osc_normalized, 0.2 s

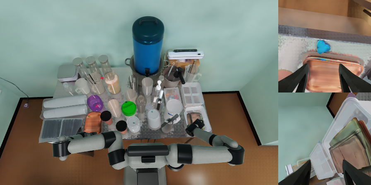R 254 -428 209, 51 -66 -56, -37 41 -83, 47. L 203 422 75, 22 1 -98, -13 99 -2, 46. Camera -102 27 1353, 49 0 -87, -3 -100 -2

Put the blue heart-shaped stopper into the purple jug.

[0.000, 0.000, 0.000, 0.000, 0.000, 0.000, -0.06, -0.004, -0.004, -0.015, 0.000, 0.000, 0.000, -0.05]
